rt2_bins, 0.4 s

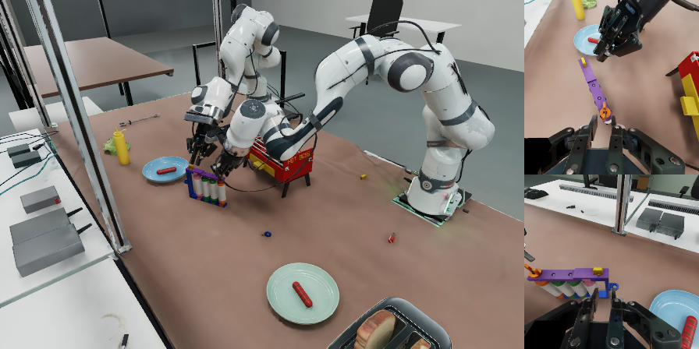R 626 -123 136, 63 31 -71, 44 -90 0, 20. L 606 48 154, 2 -51 -86, -100 -4 0, 22. Camera 1126 908 806, -53 -65 -55, -78 63 0

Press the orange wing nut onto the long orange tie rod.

0 128 128 128 128 128 128 193 129 127 127 128 128 128 188
